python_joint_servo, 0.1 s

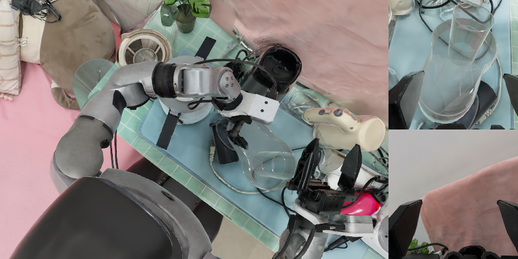R joints 10 -40 -18 -44 77 3 4, 267 -170 346, 85 36 39, 50 -79 -35, 76. L joints -69 27 -48 4 -42 60 -40, 272 -69 144, -5 -69 -72, -98 -9 15, 79. Camera 100 -26 765, 15 11 -98, 59 -81 0
right.servo_j([0.181, -0.702, -0.310, -0.764, 1.348, 0.058, 0.075])
right.gripper.move(0.076)
left.servo_j([-1.213, 0.475, -0.845, 0.062, -0.733, 1.051, -0.698])
left.gripper.move(0.079)

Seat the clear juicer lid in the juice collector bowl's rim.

left.servo_j([-1.289, 0.339, -0.929, 0.199, -0.672, 0.974, -0.734])
left.gripper.move(0.080)
